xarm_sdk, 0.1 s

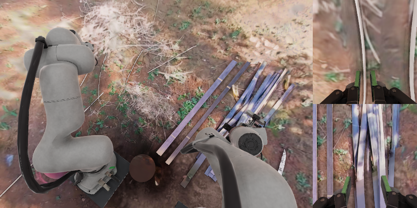R 486 -211 250, 44 -5 -90, -10 -99 0, 57. L 418 807 44, 1 9 -100, 38 -92 -8, 21. Camera 95 -16 1087, 33 23 -92, 57 -82 0
right.set_servo_cartesian([485.9, -210.8, 249.9, 179.9, -26.2, -5.8])
right.set_gripper_position(535)
left.set_servo_cartesian([417.8, 807.3, 44.0, -175.5, -2.6, 22.1])
left.set_gripper_position(196)

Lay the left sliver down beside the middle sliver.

right.set_servo_cartesian([485.9, -210.7, 250.0, 179.9, -26.2, -5.8])
right.set_gripper_position(534)
left.set_servo_cartesian([424.1, 814.3, 30.1, -176.3, -3.5, 22.2])
left.set_gripper_position(201)
